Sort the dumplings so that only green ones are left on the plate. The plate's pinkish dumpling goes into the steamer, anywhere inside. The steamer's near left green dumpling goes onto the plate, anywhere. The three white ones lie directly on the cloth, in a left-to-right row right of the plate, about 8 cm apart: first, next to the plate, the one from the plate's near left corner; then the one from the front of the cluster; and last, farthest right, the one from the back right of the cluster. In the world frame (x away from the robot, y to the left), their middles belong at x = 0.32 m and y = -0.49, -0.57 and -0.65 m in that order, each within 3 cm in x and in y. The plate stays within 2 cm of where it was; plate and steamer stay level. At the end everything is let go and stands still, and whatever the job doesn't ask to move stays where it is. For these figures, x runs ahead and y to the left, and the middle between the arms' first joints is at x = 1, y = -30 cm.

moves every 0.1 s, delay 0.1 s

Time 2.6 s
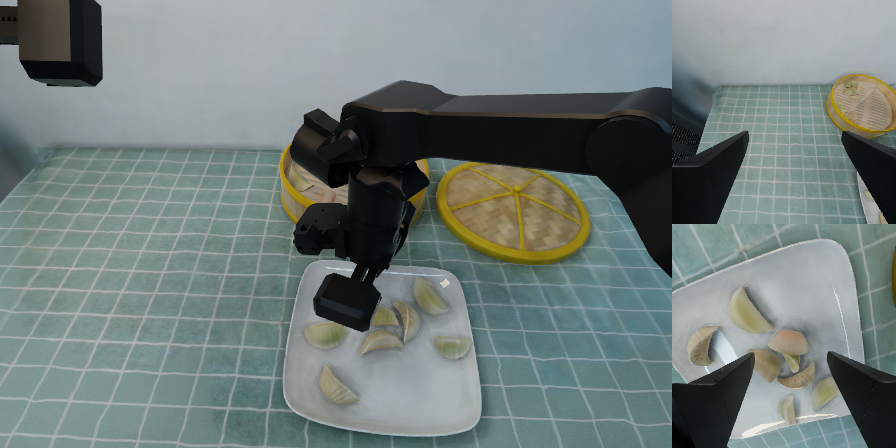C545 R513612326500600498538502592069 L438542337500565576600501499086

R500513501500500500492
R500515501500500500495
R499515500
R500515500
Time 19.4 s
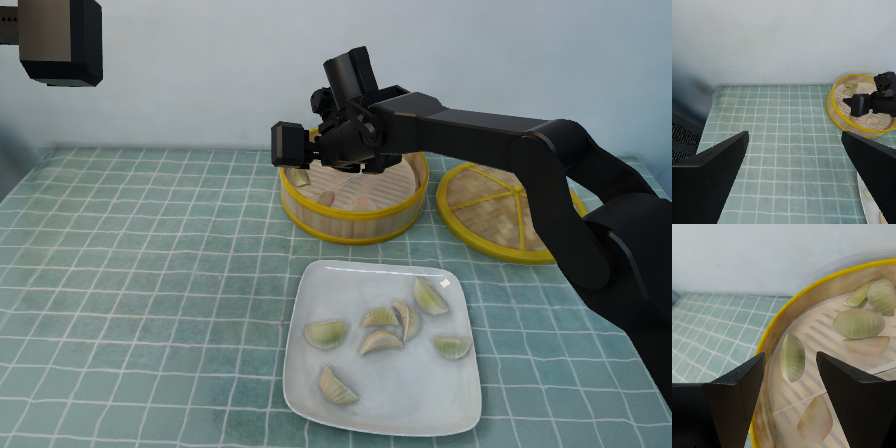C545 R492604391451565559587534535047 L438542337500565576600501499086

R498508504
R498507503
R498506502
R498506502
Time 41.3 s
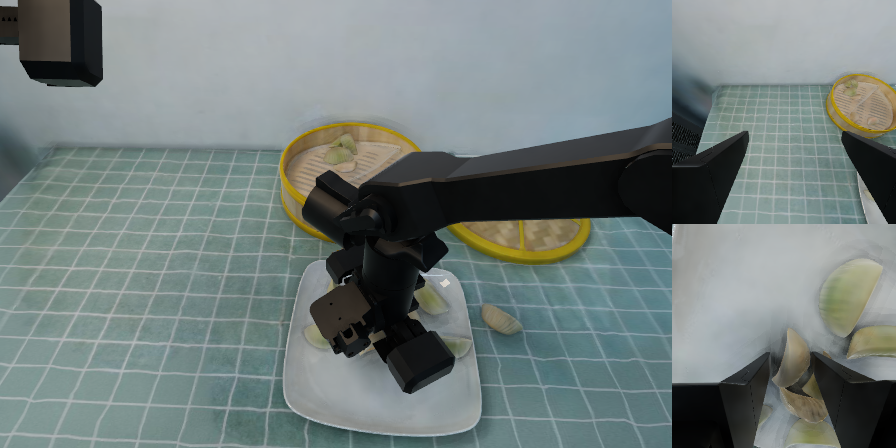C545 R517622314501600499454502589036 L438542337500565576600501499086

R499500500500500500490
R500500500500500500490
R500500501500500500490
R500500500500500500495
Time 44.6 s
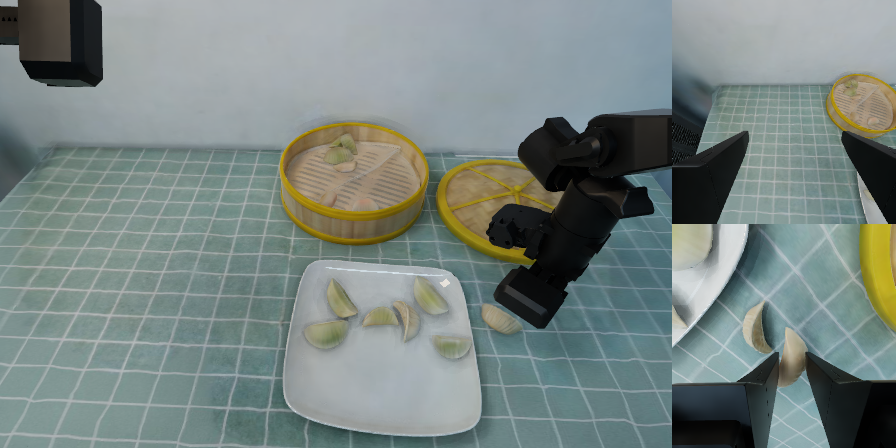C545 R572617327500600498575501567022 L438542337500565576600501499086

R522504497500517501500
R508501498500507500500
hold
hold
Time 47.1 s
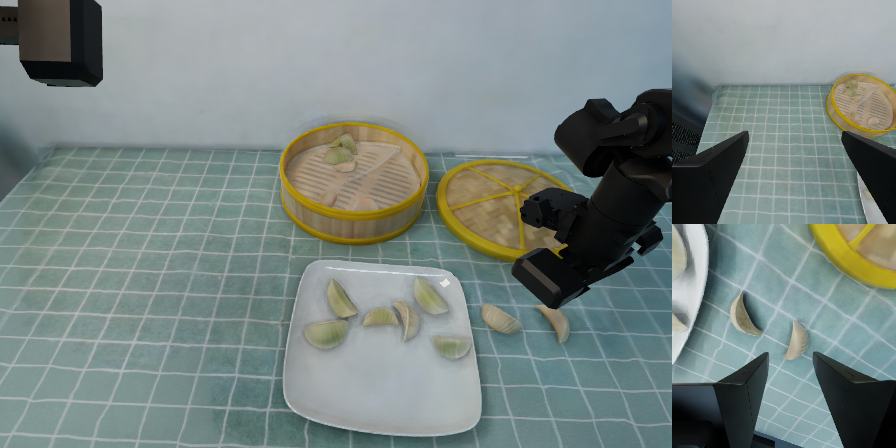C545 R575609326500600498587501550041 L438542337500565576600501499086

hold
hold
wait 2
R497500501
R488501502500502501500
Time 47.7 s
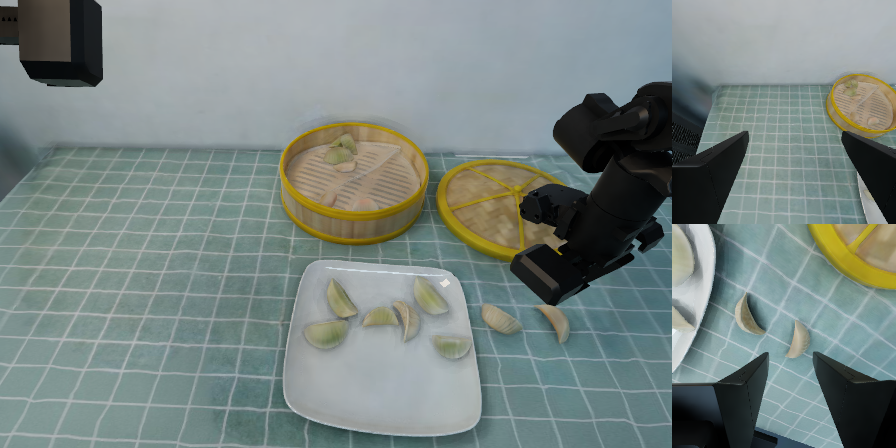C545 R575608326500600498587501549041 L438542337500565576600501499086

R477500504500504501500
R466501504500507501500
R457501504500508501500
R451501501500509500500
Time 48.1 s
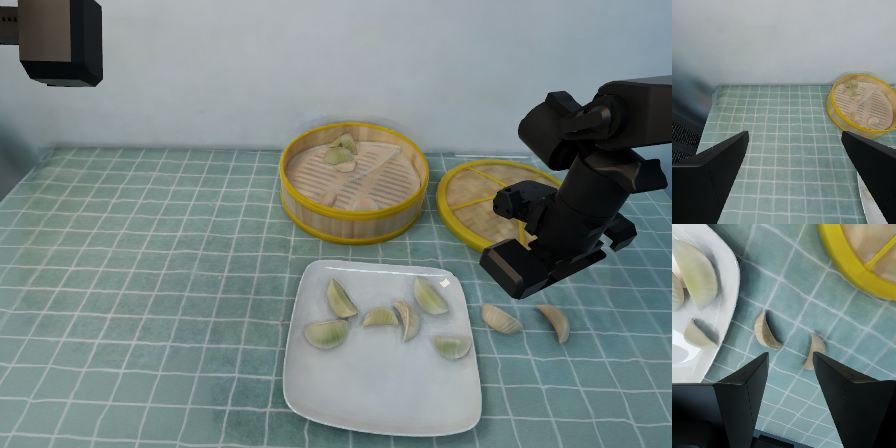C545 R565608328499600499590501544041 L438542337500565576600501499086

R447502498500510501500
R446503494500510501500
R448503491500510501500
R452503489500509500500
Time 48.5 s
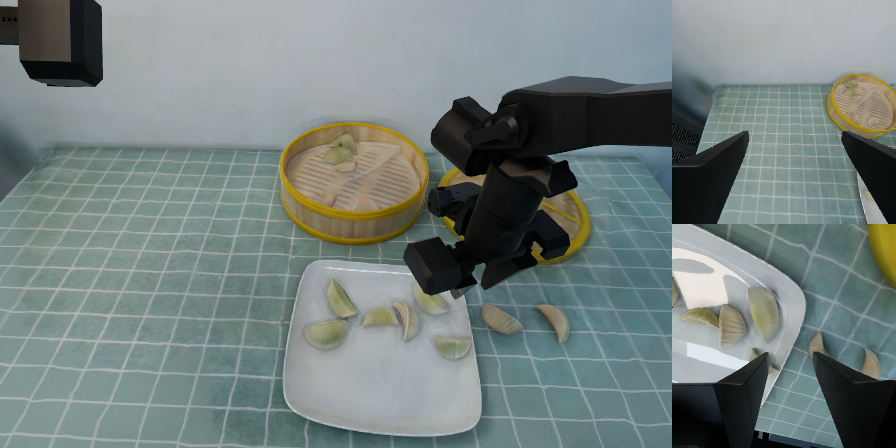C545 R544609327499600499595501532041 L438542337500565576600501499086

R459503487499507500500
R468502489499506501500
R482501493500504501500
R493500498
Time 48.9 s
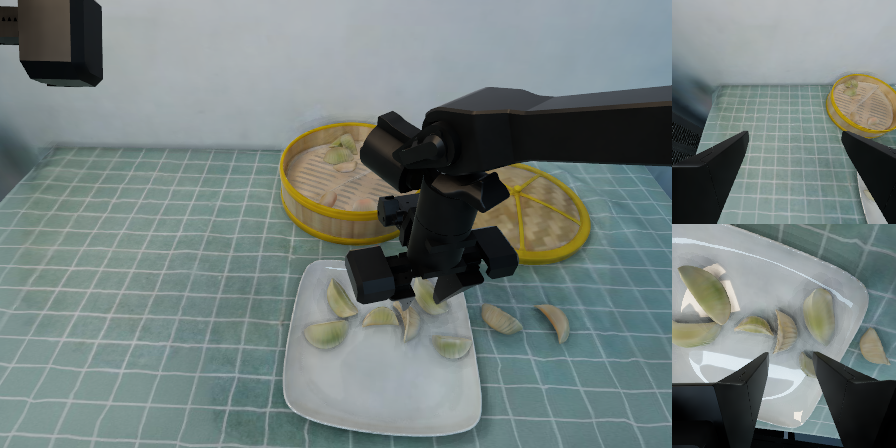C545 R530611323500600499597501523041 L438542337500565576600501499086

hold
hold
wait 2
R501506500
R501512500
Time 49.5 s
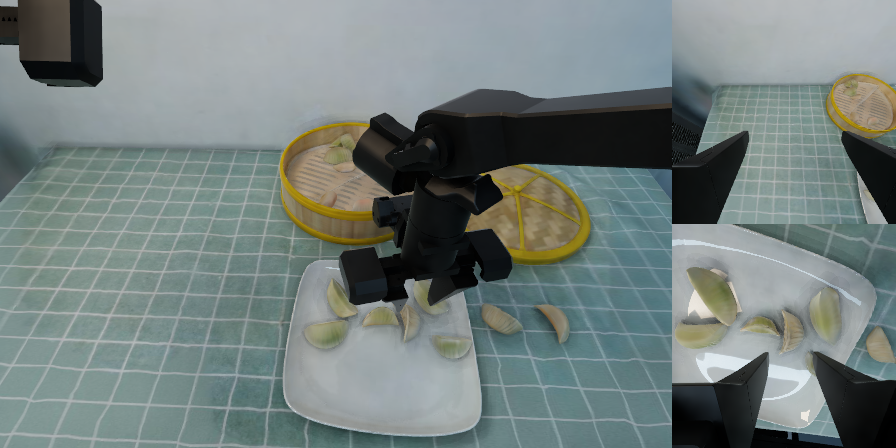C545 R529611322499600499598501522041 L438542337500565576600501499086

R501516499
R500515500
R500516500
R501515500
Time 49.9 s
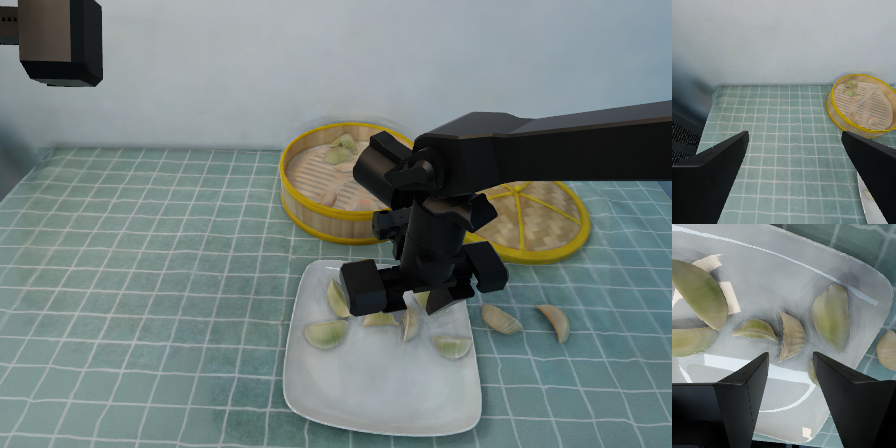C545 R529617322499600499598501522041 L438542337500565576600501499086

R501515500
R501512500
R500507499500501500495
R500502500499501500495
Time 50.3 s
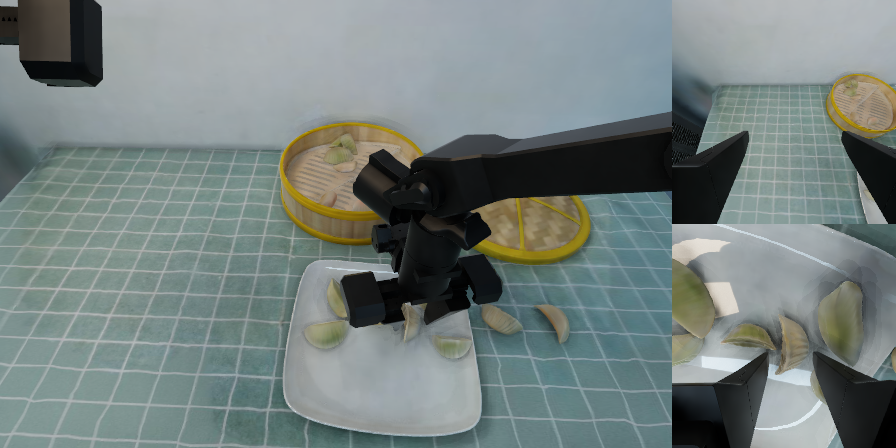C545 R529622322499600499598501522039 L438542337500565576600501499086

R500500500500500500490
R500500500500500500490
R500500499500500500490
R500499500500500500490
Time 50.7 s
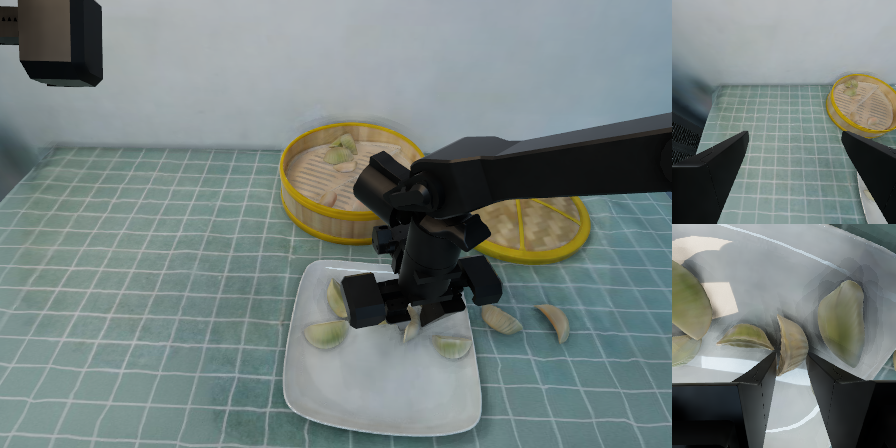C545 R529622322499600499598501522025 L438542337500565576600501499086

R500500500500500500490
R500500501500500500490
R499500500500500500490
R500500500500500500495
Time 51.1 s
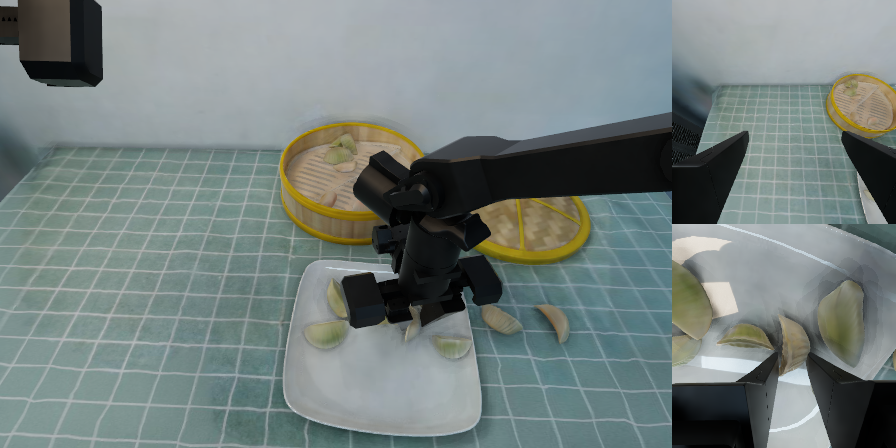C545 R529622322499600499598501522022 L438542337500565576600501499086

R500500500500500500495
R500498500500500500495
R500496500500500500505
R500491500
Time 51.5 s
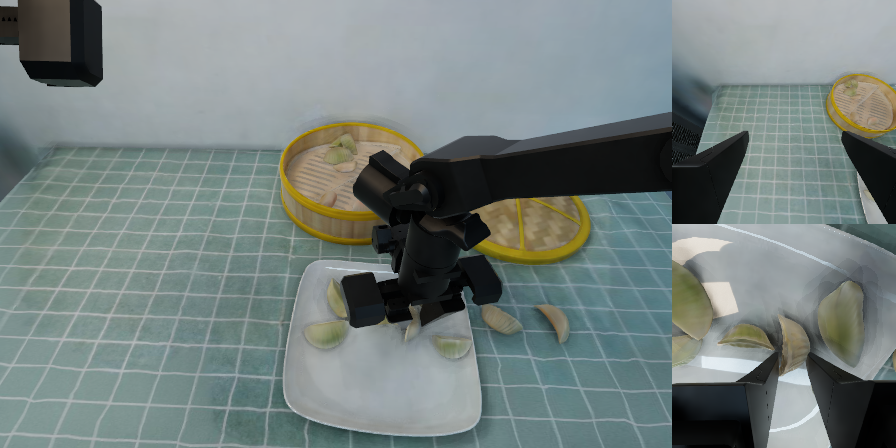C545 R529622322499600499598501522022 L438542337500565576600501499086

R500486500
R500478500
R500472500
R510471500
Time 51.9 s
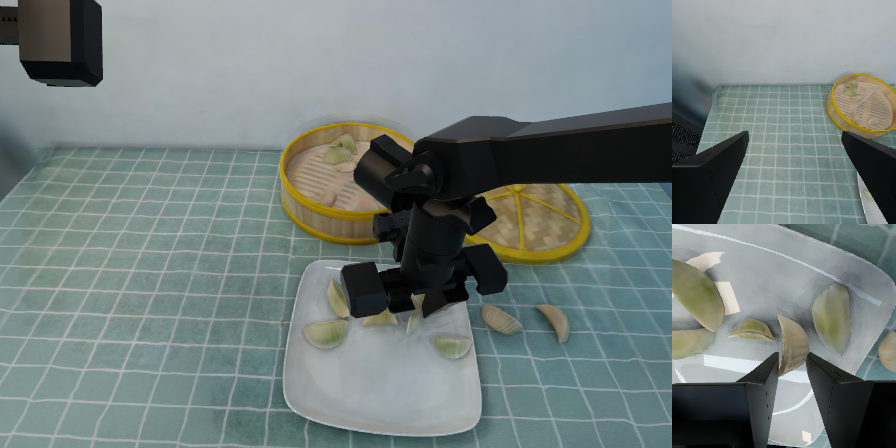C545 R529615322499600499598501522022 L438542337500565576600501499086

R519474500
R523476500
R523476500
R513485500
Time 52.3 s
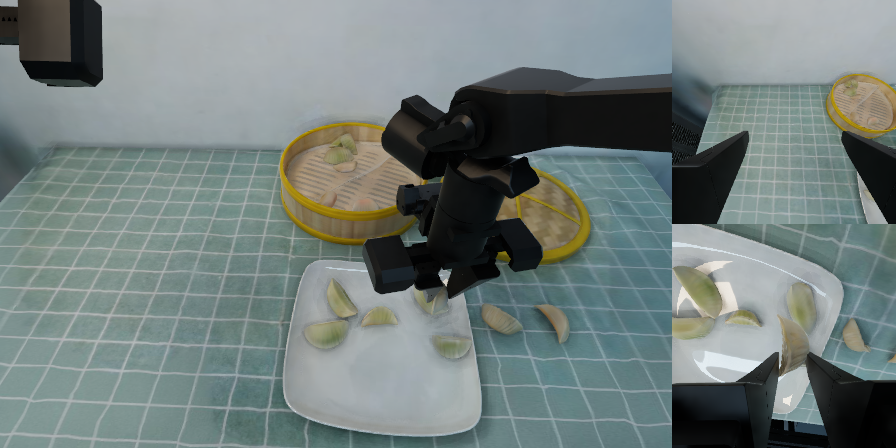C545 R536605322499600499598501521022 L438542337500565576600501499086

R504495500
hold
hold
hold
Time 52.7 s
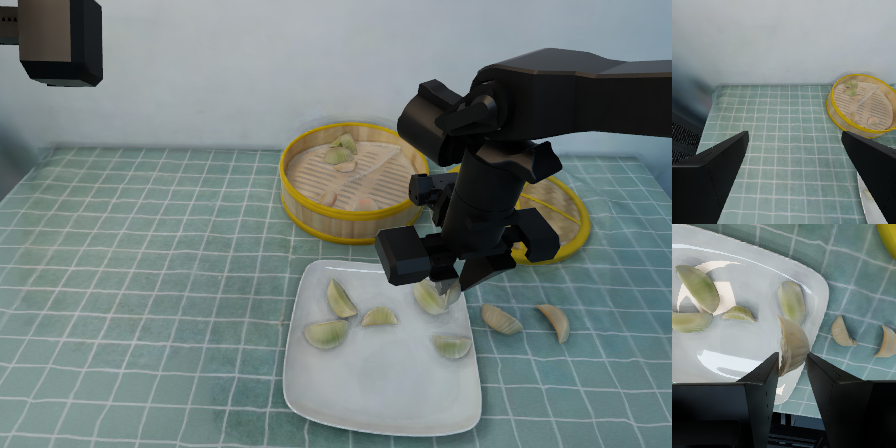C545 R538602322499600499598501522022 L438542337500565576600501499086

hold
R506501502500502499500
R519505508500507499500
R538510515500515500500
R555514518500522500500
R567517516500526500500
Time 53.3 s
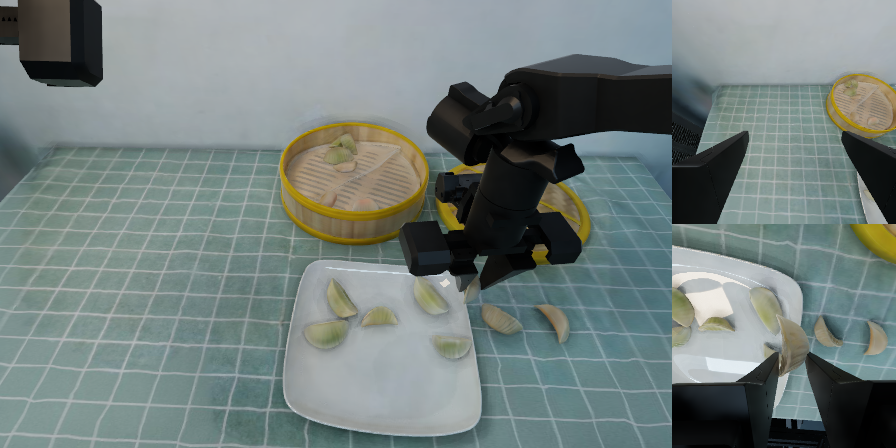C545 R548605326499600498600501508022 L438542337500565576600501499086

R575519510500529500500
R579520503500531500500
R577519495500531500500
R569518488500528500500
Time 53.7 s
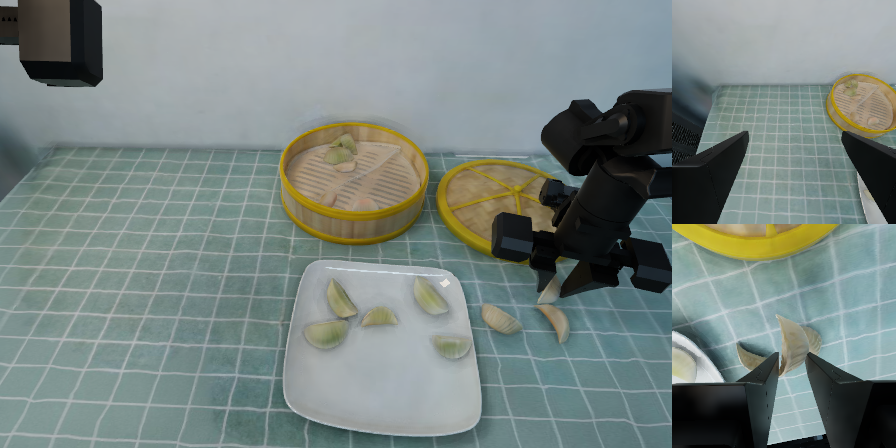C545 R578612328499600499594501467022 L438542337500565576600501499086

R557515485501524500500
R542512486501518500500
R525507490500511500500
R509503496500504500500
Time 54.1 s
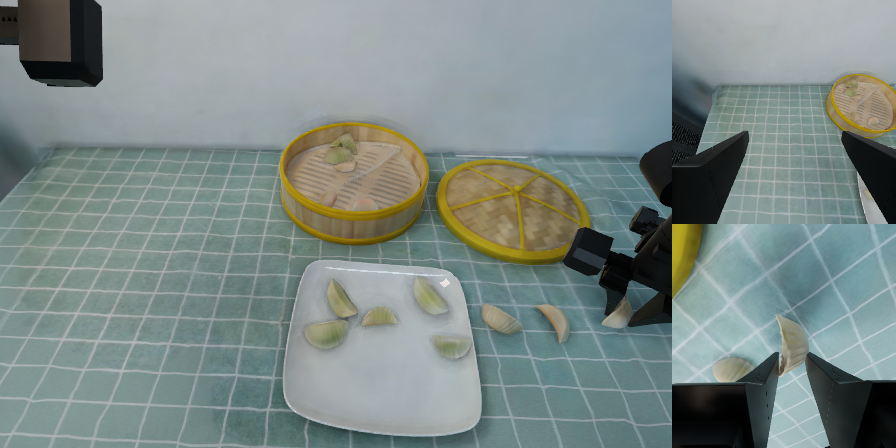C545 R599618322499600499580501440022 L438542337500565576600501499086

R502500499
hold
hold
hold
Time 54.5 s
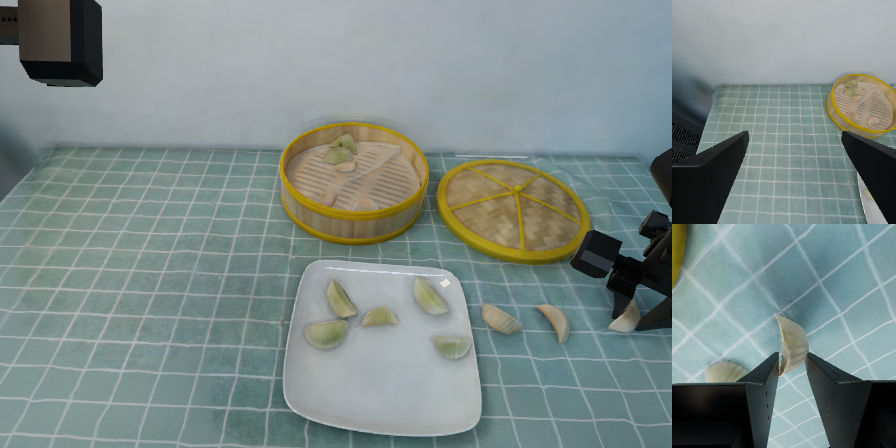C545 R600618322499600500579501439022 L438542337500565576600501499086

R500506500
R500512501
R500515500
R500511500
R500505500499500500529
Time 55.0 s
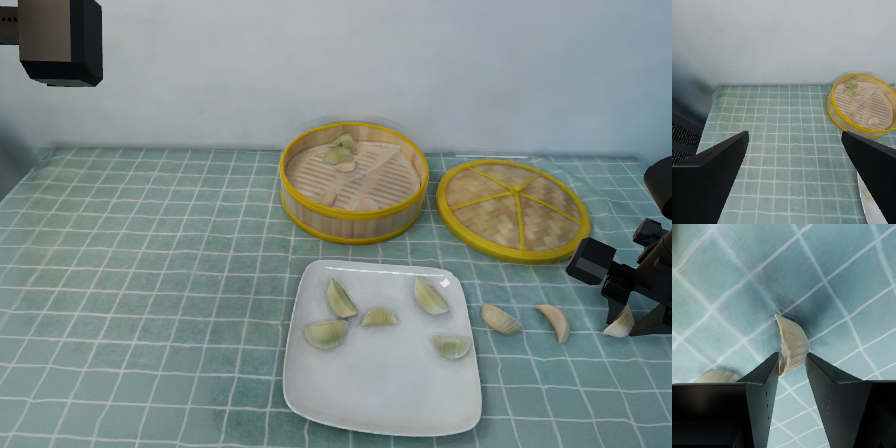C545 R600622322499600500579501439022 L438542337500565576600501499086

R500501500499500500529
R500500500500500500519
hold
hold
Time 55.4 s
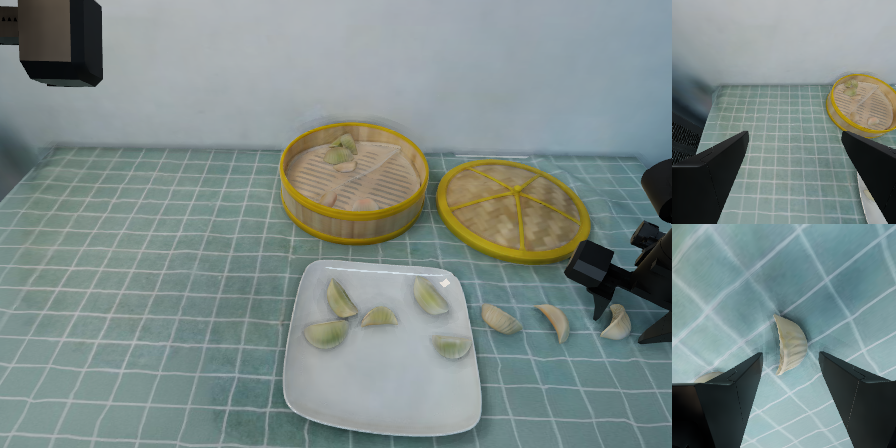C545 R600623322499600499579501439052 L438542337500565576600501499086

hold
R500479500
R500460500
R500454500
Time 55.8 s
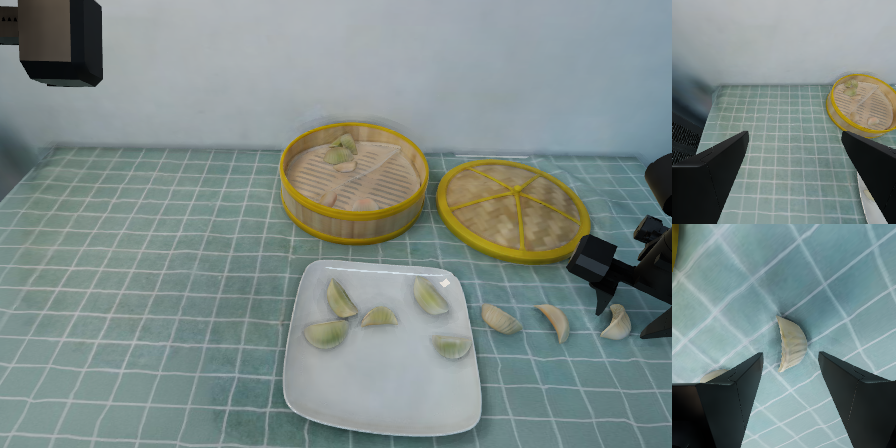C545 R600618322499600500579501439051 L438542337500565576600501499086

R500460499
R500463500
R500463499
R500477500
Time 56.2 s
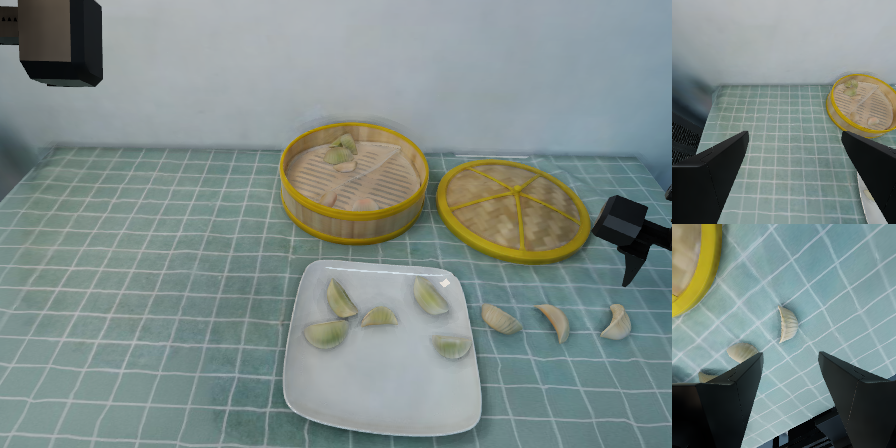C545 R600602322499600499579501439051 L438542337500565576600501499086

R500493500
hold
hold
hold
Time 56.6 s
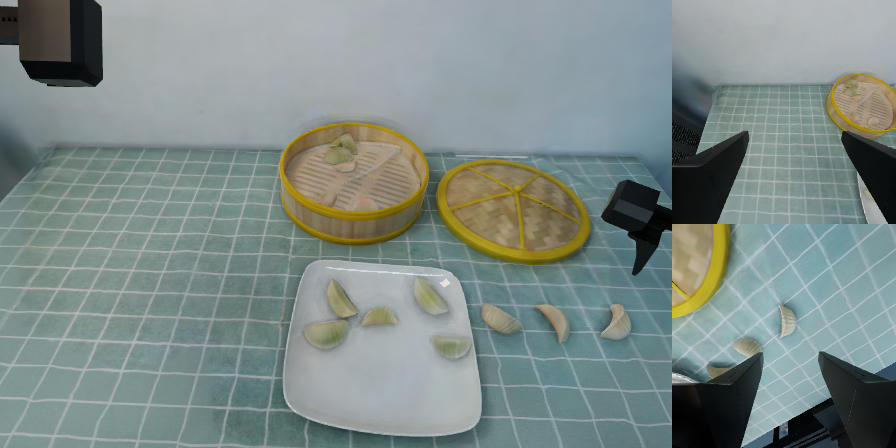C545 R600598322499600500579501439051 L438542337500565576600501499086

hold
hold
hold
hold
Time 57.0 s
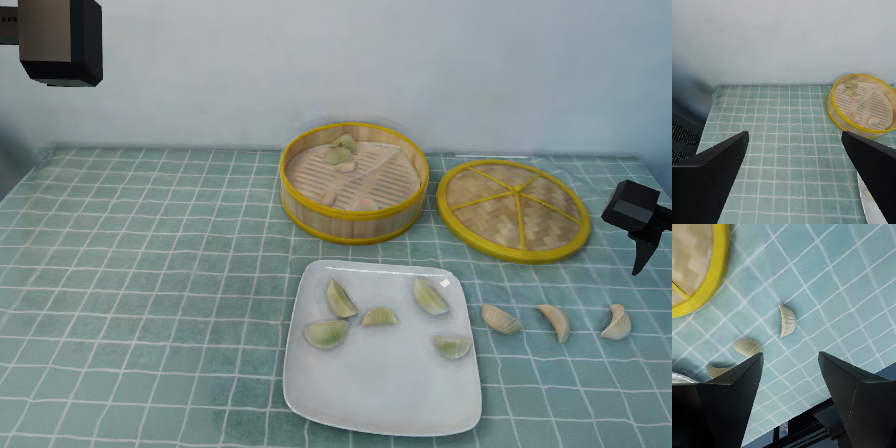C545 R600598322499600499579501439051 L438542337500565576600501499086

hold
hold
hold
hold
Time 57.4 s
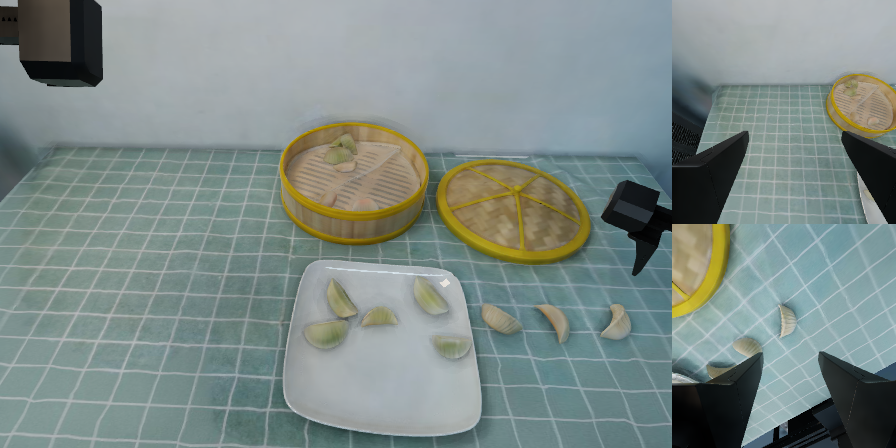C545 R600598322499600499579501439051 L438542337500565576600501499086

hold
hold
hold
hold
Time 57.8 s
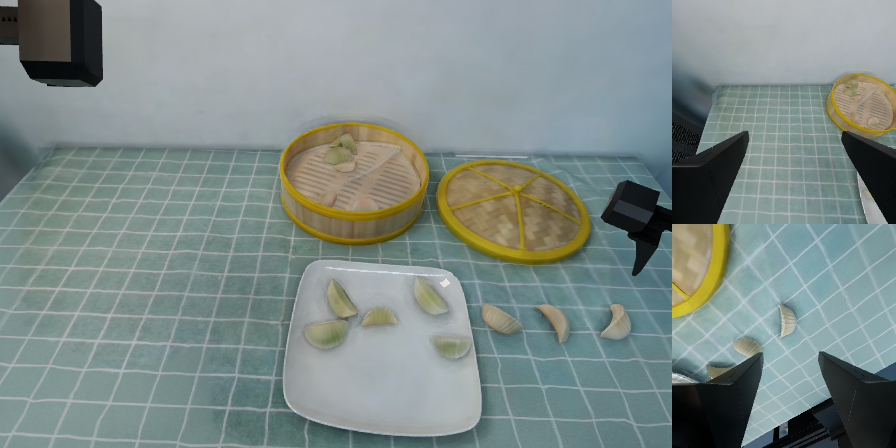C545 R600598322499600499579501439051 L438542337500565576600501499086

done
